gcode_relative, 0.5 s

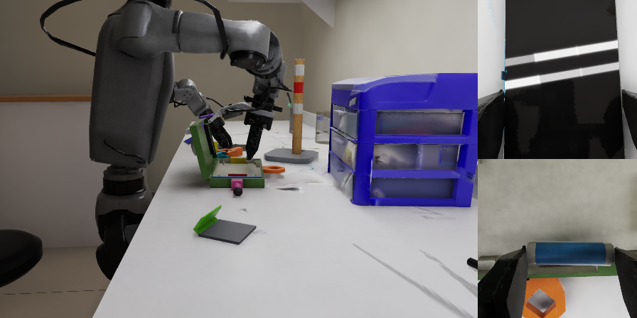R 227 -3 49, -24 4 -97, 23 97 -2, 55. L 214 312 11, 58 -14 -81, -23 -97 0, 73. Camera 85 -795 208, 14 97 -21, 99 -14 0

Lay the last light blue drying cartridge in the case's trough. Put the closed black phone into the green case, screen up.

T1 G91 G1 X-11.1 Y-26.0 Z-0.8 A0.0 B-0.3 C-20.3 S14.2
T2 G91 G1 X0.0 Y0.0 Z0.0 A0.0 B0.0 C0.0 S32.0
